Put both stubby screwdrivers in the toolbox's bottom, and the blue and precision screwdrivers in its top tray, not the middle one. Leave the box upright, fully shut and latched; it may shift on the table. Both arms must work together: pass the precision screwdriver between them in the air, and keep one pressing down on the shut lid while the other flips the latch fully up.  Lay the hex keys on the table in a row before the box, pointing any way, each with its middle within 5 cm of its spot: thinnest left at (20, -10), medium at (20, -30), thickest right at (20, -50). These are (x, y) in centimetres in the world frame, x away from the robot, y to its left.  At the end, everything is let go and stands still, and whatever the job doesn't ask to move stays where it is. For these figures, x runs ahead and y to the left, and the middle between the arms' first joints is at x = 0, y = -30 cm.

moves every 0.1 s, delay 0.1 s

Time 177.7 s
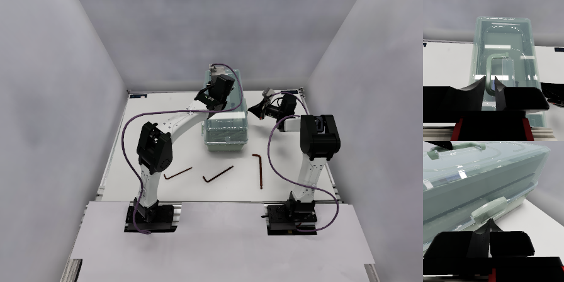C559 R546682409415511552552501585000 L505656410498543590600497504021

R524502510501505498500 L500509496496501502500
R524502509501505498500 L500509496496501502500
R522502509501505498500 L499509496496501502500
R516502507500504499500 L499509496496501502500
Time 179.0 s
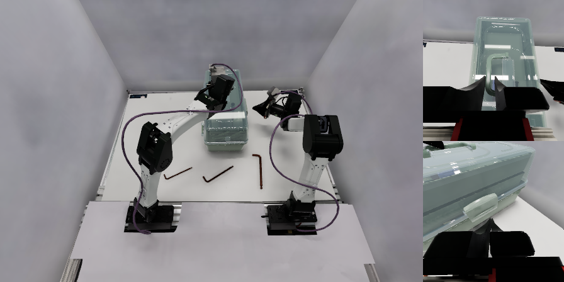C559 R553682412418511556556500583000 L505656410498543590600497504021

R500503500 L500509496496501502500
R500503500 L499509496496501502500
R500504500 L499509496496501502500
R500503500 L500509496496501502500
R507502495 L500502496496501502507
R514499491 L500495496496501502507
R521497485 L499483496496501502505
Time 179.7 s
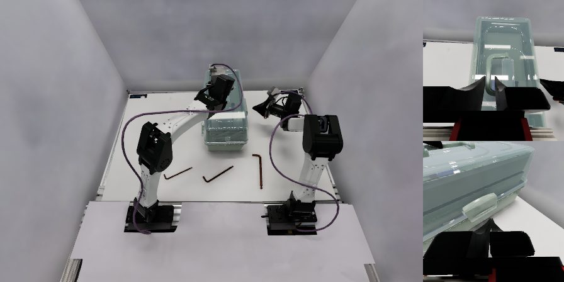C559 R553682412418511556556500583000 L505656410498544590600497503025

R526495481 L498474498498500502500
R523494479 L499469502
R517488480 L500464504503499500500
R510485481503496499500 L500460505506499499500
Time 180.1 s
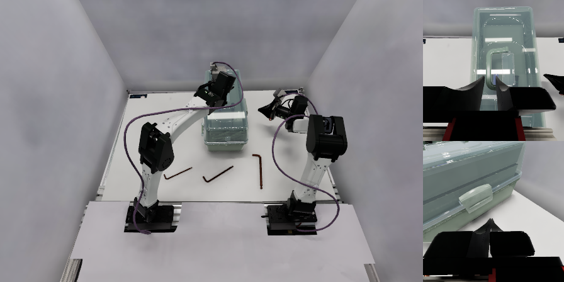C559 R561684410420513558559502581000 L505656407499552585600501501027

R508487482502496499500 L500457507507498498500
R508490482501497499500 L500454509509498497500
R508492484 L501453511511498496500
R507493484 L502452512512498495500
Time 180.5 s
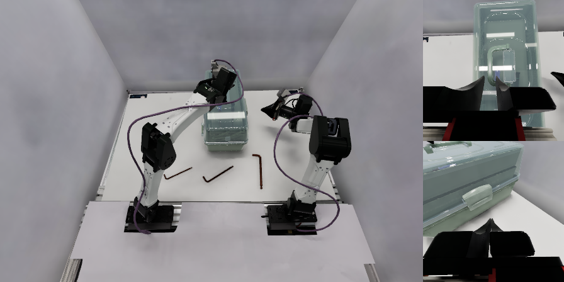C559 R564681408419512557558500581000 L504655405497557582600504500027

R506493484 L503450514514498494500
R505492484 L503448515514498494500
R505491485501497500500 L504448516515498493500
R503491487502497500500 L506448518516498493500
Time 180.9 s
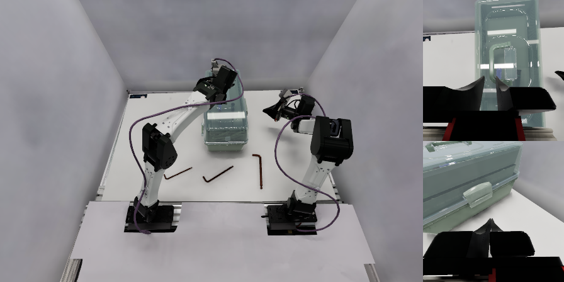C559 R566681406419513557558501581000 L504654404496559580600506500027

R501492488502497500500 L506449518517498492500
R500493488 L506450519518498492500
R500493489 L506451519518498492500
R500493489 L506451519518498491500
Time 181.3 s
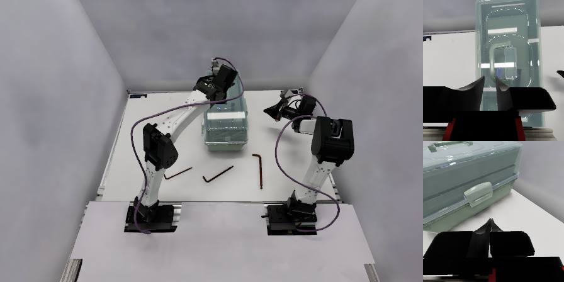C559 R567681406419513557558501582000 L503653403496560580600507500027

R500492491 L506451519518498491500
R500494494 L506451519518497491500
R499498497 L506453519517497492500
R500503499 L505460516515498492500
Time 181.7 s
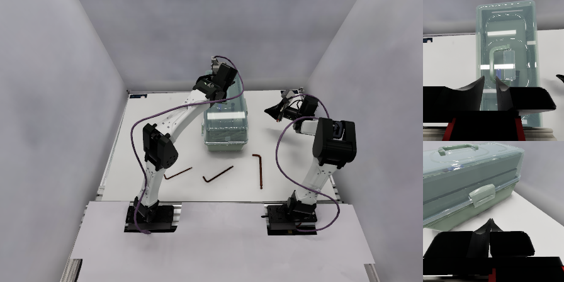C559 R567678404418512556556499583000 L504651404496559581600506500027

R500504500 L505472512511499494500
R500504500 L504486508507500496500
R500503500 L503490505505500497500
R500503501 L502493502503500497500
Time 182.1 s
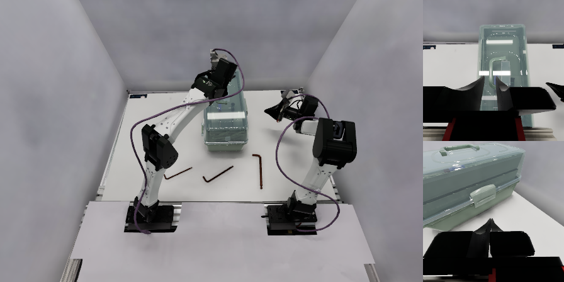C559 R566678403417512555556499583000 L505642408497549587600501502027

R500503501 L501496500
R501502501 L500499498
R500502501
R500502501 L500502498
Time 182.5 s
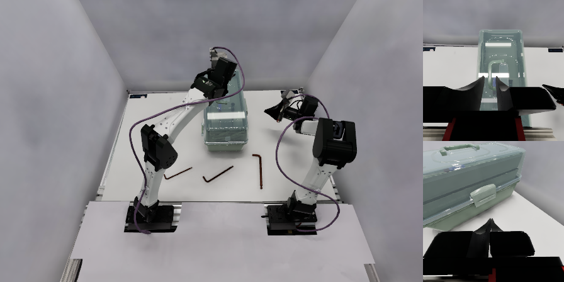C559 R566678403417512555556499583000 L505641409498547588600499502027

R501502501 L500503499
R500502501 L500503499
R500502501 L500503499
R501502501 L501502499
R500502501
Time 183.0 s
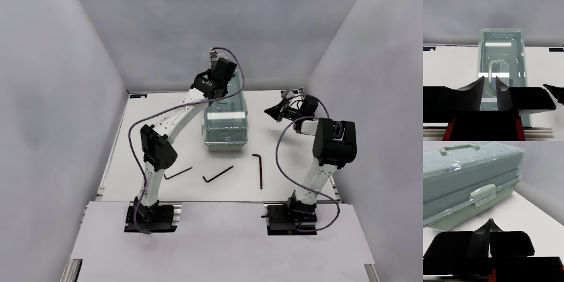C559 R566678403417512555556499583000 L505641409498547588600500502027

R501502501
R501502501
R501502501499501500540
R500502501499501500540
R500501501499501500533
hold
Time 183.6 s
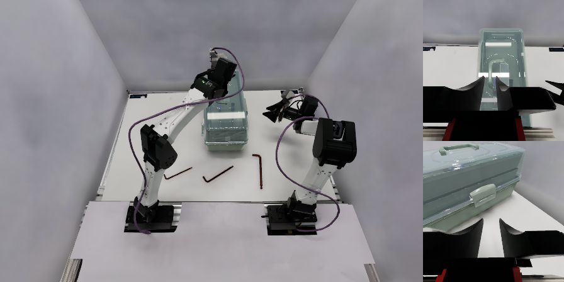C559 R566679403418512555556499583038 L505641408498547588600500502027

hold
hold
hold
hold
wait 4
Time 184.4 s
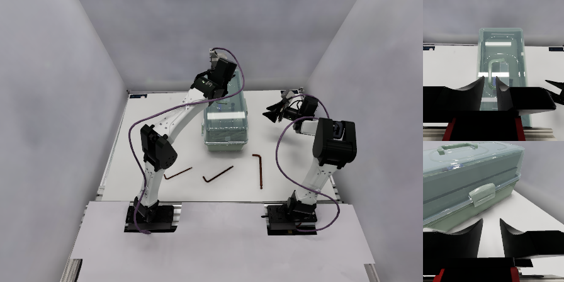C559 R567679403418512556556500583040 L505641408498548588600499502027

hold
hold
hold
hold
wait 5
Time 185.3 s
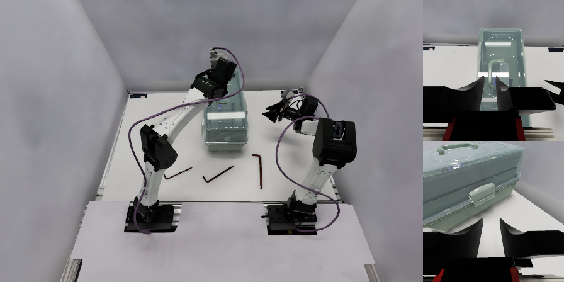C559 R567679403418512556556500583040 L505641408498547588600499502027

done
